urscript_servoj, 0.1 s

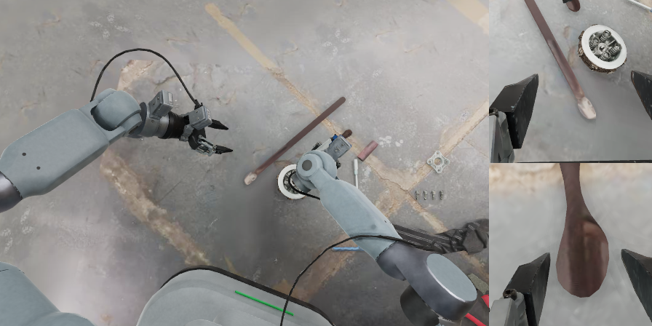R joints -22 82 -55 55 115 6 60, 500 -57 20, 33 -18 -92, -47 -88 1, 53. L joints 24 -20 44 -85 -58 11 44, 404 236 233, 18 -72 -67, -79 -51 34, 68. Camera 281 99 1143, 9 8 -99, 35 -94 -5
servoj([-0.3827, 1.4263, -0.9591, 0.9527, 2.0080, 0.0997, 1.0465]) # right
rq_move(120) # right
servoj([0.4251, -0.3421, 0.7760, -1.4914, -1.0143, 0.1937, 0.7697]) # left
rq_move(85) # left

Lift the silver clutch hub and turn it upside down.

servoj([-0.3661, 1.3688, -0.9320, 1.0958, 2.0364, 0.1297, 1.1249]) # right
rq_move(105) # right
rq_move(83) # left
